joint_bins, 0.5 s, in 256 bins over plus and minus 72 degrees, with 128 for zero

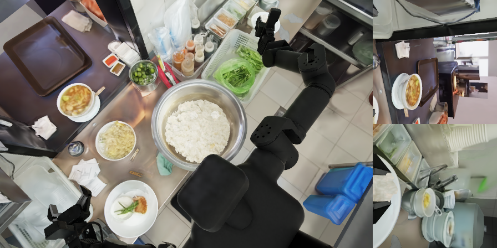R joints -31 -92 76 -74 -121 -28 -27, 352 -868 201, 47 -83 -30, -87 -50 0, 33. L joints 1 14 28 -146 5 68 -39, 465 338 308, 94 -24 -24, -26 -97 -3, 107. Camera 163 8 1059, 16 -19 -97, -77 -63 0

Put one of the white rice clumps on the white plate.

126 142 126 151 130 133 136 115 128 128 128 128 128 128 128 255
